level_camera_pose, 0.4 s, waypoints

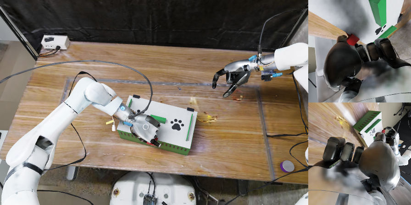R 264 762 444, -44 69 -58, 32 -48 -82, 61, tips -34 -126 242, -32 -199 243, -7 -144 142, 13 -146 137, 32 -150 128. L -11 911 284, 21 98 0, 94 -21 -28, 37, tips -35 145 233, -36 195 234, -12 153 144, 5 159 133, 24 162 123. Camera 1038, 0 89 46, 100 0 0
R566691361456569442532452418061t500500500i500500500m500500500r500500500l500500500 L497728321521598500594479472037t500500500i500500500m500500500r500500500l500500500

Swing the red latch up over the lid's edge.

R566691361456569442532452418064i500501500 L497728322521598500594479472060t496490501i497510501
